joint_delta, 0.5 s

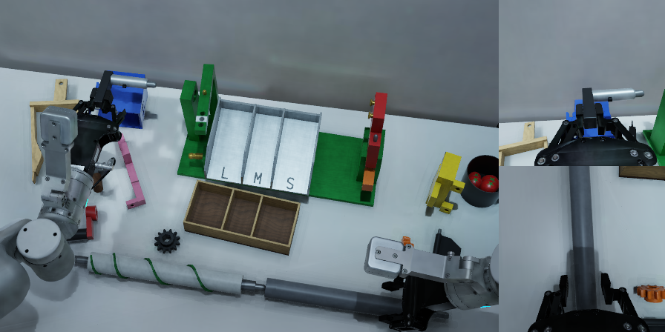R joints 73 51 -88 -83 29 20 57, 469 -163 46, 8 49 -87, 100 -2 8, 40. L joints -60 44 93 -66 -81 -31 20, 694 305 124, 100 -3 -1, -3 -100 5, 14. Camera 103 -15 1043, 48 8 -87, 15 -99 0

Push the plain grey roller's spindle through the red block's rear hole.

R496494499505499499495501 L500500498501500502501486
